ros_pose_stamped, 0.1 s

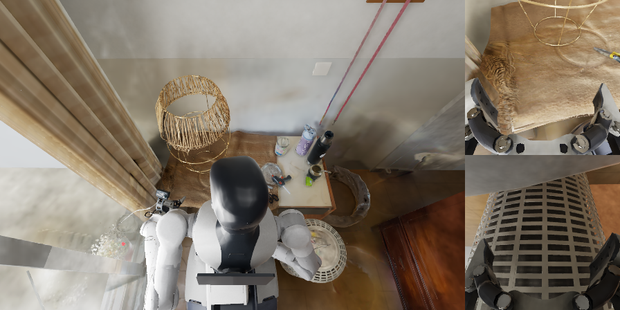R 5 -318 -292, 0 -46 -89, 100 0 0, 126. L 247 343 150, 92 -26 -29, -27 -96 0, 126. Camera -196 -3 1348, 50 1 -86, 1 -100 -1
right_pose: {position: {x: 0.0048, y: -0.3184, z: -0.2925}, orientation: {x: 0.687, y: 0.686, z: -0.168, w: 0.169}}
right_gripper: {position: 0.1262}
left_pose: {position: {x: 0.2474, y: 0.3431, z: 0.1498}, orientation: {x: 0.796, y: -0.108, z: 0.590, w: 0.081}}
left_gripper: {position: 0.1262}

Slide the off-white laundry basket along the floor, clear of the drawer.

right_pose: {position: {x: 0.0062, y: -0.3530, z: -0.2994}, orientation: {x: 0.687, y: 0.685, z: -0.170, w: 0.171}}
